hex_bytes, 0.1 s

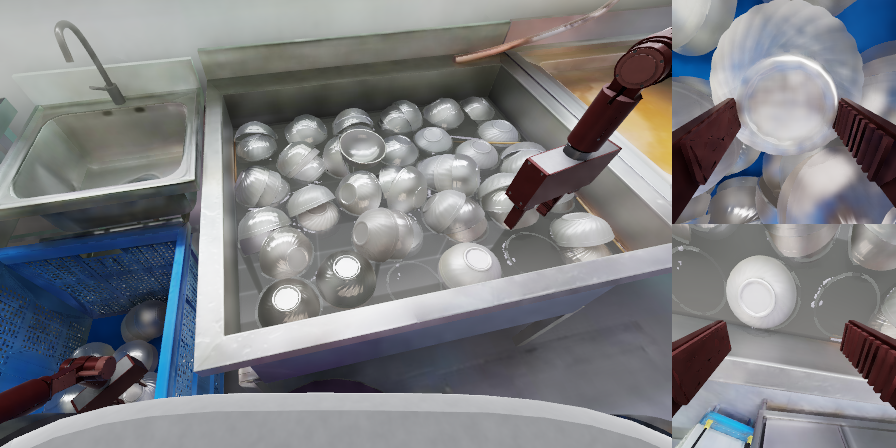R 383 496 396, 0 100 0, 92 0 40, 76. L -632 1124 180, 1 100 -1, 66 0 75, 63. Base. Camera 582, 0 80 60, 100 -1 0

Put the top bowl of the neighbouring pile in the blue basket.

8008008008008008002D4801800813800800800741800800800
